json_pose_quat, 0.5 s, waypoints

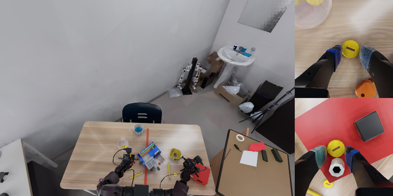R 259 -349 85, 22 -30 -93, -81 -58 0, 25. L 343 146 12, 58 -1 -81, -1 -100 0, 25. Camera -66 -15 1238, 67 3 -74, 5 -100 1
{"right": {"position": [0.259, -0.349, 0.085], "rotation": [0.086, 0.873, -0.449, 0.169], "gripper": 0.025}, "left": {"position": [0.343, 0.146, 0.012], "rotation": [0.002, 0.952, -0.005, 0.305], "gripper": 0.025}}

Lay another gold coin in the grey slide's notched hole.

{"right": {"position": [0.259, -0.349, 0.087], "rotation": [0.087, 0.873, -0.450, 0.170], "gripper": 0.000}, "left": {"position": [0.344, 0.143, 0.015], "rotation": [0.003, 0.952, -0.007, 0.307], "gripper": 0.000}}
